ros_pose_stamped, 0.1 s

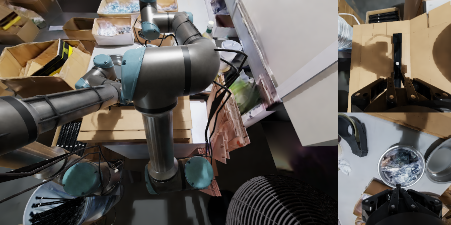R 776 -20 189, 36 8 -93, -22 98 0, 0. L 419 190 20, -12 9 -99, 99 -3 -12, 27. Camera -8 -88 754, 43 -5 -90, -5 -100 3
right_pose: {position: {x: 0.7762, y: -0.0201, z: 0.1893}, orientation: {x: -0.109, y: 0.976, z: 0.022, w: 0.188}}
right_gripper: {position: 0.0000}
left_pose: {position: {x: 0.4190, y: 0.1899, z: 0.0200}, orientation: {x: -0.717, y: -0.694, z: 0.011, w: 0.072}}
left_gripper: {position: 0.0273}

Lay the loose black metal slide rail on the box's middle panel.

right_pose: {position: {x: 0.7762, y: -0.0200, z: 0.1893}, orientation: {x: -0.109, y: 0.976, z: 0.022, w: 0.188}}
right_gripper: {position: 0.0404}
left_pose: {position: {x: 0.4181, y: 0.1909, z: 0.0161}, orientation: {x: -0.716, y: -0.694, z: 0.011, w: 0.073}}
left_gripper: {position: 0.0000}
